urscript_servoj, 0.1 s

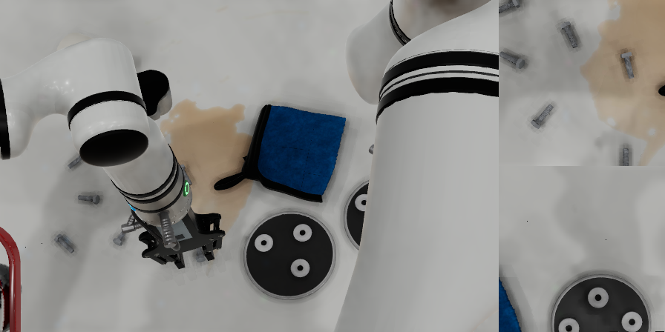R joints 86 82 -38 79 153 -17 -125, 310 -252 51, 0 0 -100, -60 -80 0, 33. L joints -81 -120 149 52 -70 -68 -89, 278 -11 41, 1 1 -100, 26 -96 -1, 28. Camera -16 -213 871, 43 15 -89, 3 -99 -15
servoj([1.4924, 1.4304, -0.6696, 1.3726, 2.6731, -0.2916, -2.1879]) # right
rq_move(117) # right
servoj([-1.4127, -2.0921, 2.6045, 0.9049, -1.2256, -1.1927, -1.5507]) # left
rq_move(142) # left

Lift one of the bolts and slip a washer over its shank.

servoj([1.4688, 1.4436, -0.6637, 1.3387, 2.6693, -0.2983, -2.1976]) # right
servoj([-1.4075, -2.1133, 2.6082, 0.8676, -1.2268, -1.1737, -1.5311]) # left
rq_move(144) # left
